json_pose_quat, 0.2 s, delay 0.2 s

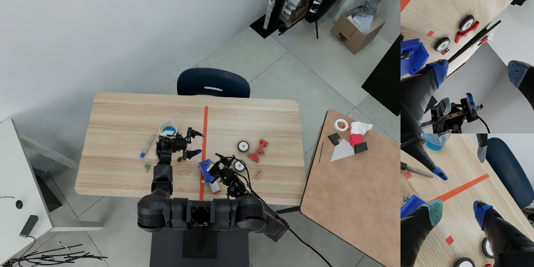R 262 -57 168, 78 47 -42, 63 -59 51, 37. L 347 5 136, 19 -87 -46, 73 -19 66, 73. Camera -41 -6 1324, 35 1 -94, 2 -100 -1
{"right": {"position": [0.262, -0.057, 0.168], "rotation": [0.015, 0.711, 0.452, 0.539], "gripper": 0.037}, "left": {"position": [0.347, 0.005, 0.136], "rotation": [0.502, 0.759, 0.391, -0.136], "gripper": 0.073}}

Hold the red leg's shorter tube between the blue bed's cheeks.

{"right": {"position": [0.279, -0.058, 0.173], "rotation": [0.048, 0.616, 0.576, 0.535], "gripper": 0.036}, "left": {"rotation": [0.502, 0.759, 0.391, -0.135]}}
